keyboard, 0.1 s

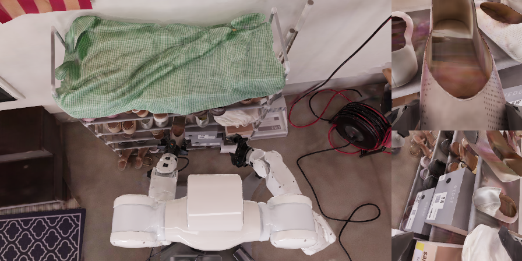R 168 1396 400, -52 70 48, -25 -67 70, 86. L -83 1482 460, 17 55 81, 98 1 -22, 70. Camera 1362, 1 95 32, 100 -1 0

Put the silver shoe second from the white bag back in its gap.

L> d4 f2 w14 k1 q1 x40
